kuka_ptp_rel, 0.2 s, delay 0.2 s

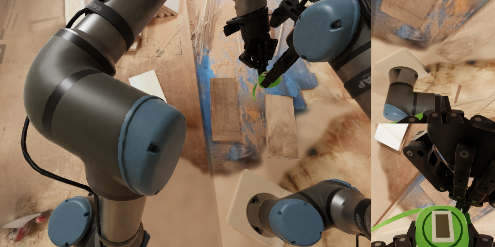R joints -70 -77 -101 -96 104 331, 384 -241 316, -12 21 -97, 73 -65 -23, 58. L joints -117 -124 -56 -118 54 -51, 421 -235 292, -58 -37 -73, 54 -84 -1, 3. Camera 74 -1 761, 36 1 -93, 1 -100 0

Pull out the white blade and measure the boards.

R: PTP_REL {A1 1.34, A2 0.63, A3 -0.93, A4 0.62, A5 0.11, A6 1.39}
R: GRIP(17.9)
L: PTP_REL {A1 -0.21, A2 -1.24, A3 1.72, A4 -0.32, A5 -0.07, A6 -0.26}
L: GRIP(0.3)
